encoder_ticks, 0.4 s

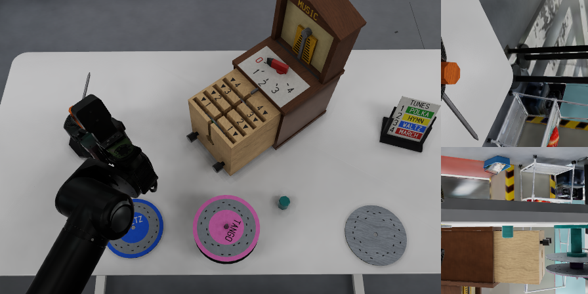R joints 32 -58 41 -82 53 6 -73, 193 -301 3, 86 51 0, 0 0 100, 44. L joints -18 17 -25 -94 42 17 74, 577 311 115, 66 64 -39, 69 -72 -2, 20. Camera 139 -4 858, 44 1 -90, 0 -100 -1
2410,1391,2520,1119,2655,2112,1219,44,1843,2244,1762,974,2530,2239,2893,20

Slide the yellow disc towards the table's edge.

2411,1391,2517,1121,2656,2111,1219,44,1843,2244,1762,974,2530,2239,2893,44
